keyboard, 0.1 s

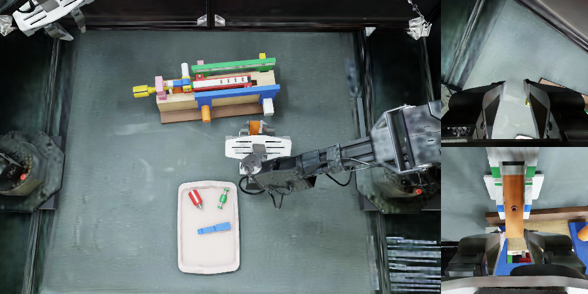R 98 926 295, 1 71 71, -100 0 1, 24. L -311 765 456, 6 99 9, 86 -9 50, 22. Camera 993, 1 97 25, 100 -1 0

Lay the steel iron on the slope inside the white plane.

R> x24 L> x1
